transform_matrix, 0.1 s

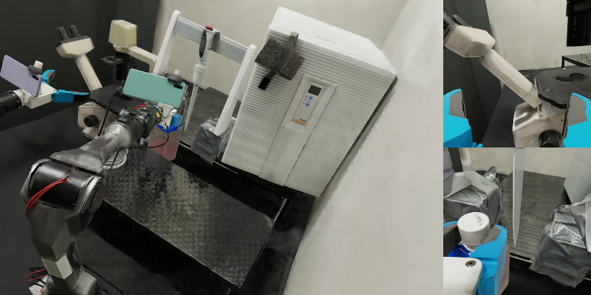R 528 -152 277, 90 20 -38, 22 -98 0, 40. L 542 265 206, 100 0 1, 0 -99 -10, 147. Camera -252 -537 780, 81 19 -55, 39 -88 27
right matrix: 0.373 0.216 0.902 0.528 0.081 -0.976 0.200 -0.152 0.924 -0.002 -0.382 0.277; gripper: 0.040
left matrix: -0.008 0.004 1.000 0.542 -0.104 -0.995 0.003 0.265 0.995 -0.104 0.009 0.206; gripper: 0.147

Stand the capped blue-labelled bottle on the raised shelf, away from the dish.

right matrix: 0.303 0.216 0.928 0.517 0.067 -0.976 0.205 -0.152 0.951 0.000 -0.310 0.371; gripper: 0.029
left matrix: -0.009 0.004 1.000 0.542 -0.105 -0.995 0.003 0.265 0.994 -0.104 0.009 0.206
